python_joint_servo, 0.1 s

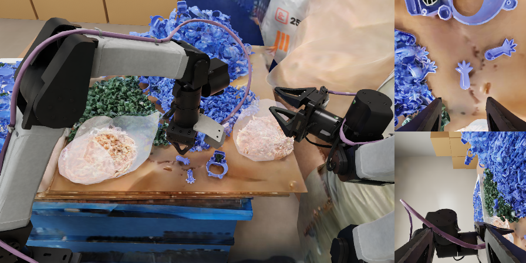R joints -4 78 17 60 -52 90, 323 -198 207, 67 75 -1, -2 0 -100, 48. L joints -46 125 103 -68 -3 56, 299 11 72, 4 4 -100, -98 22 -3, 41. Camera -184 -30 588, 72 1 -70, 5 -100 3
right.servo_j([-0.067, 1.367, 0.303, 1.043, -0.908, 1.573])
right.gripper.move(0.048)
left.servo_j([-0.808, 2.186, 1.796, -1.181, -0.060, 0.981])
left.gripper.move(0.041)

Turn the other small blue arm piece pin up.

left.servo_j([-0.783, 2.222, 1.805, -1.210, -0.087, 1.166])
left.gripper.move(0.042)
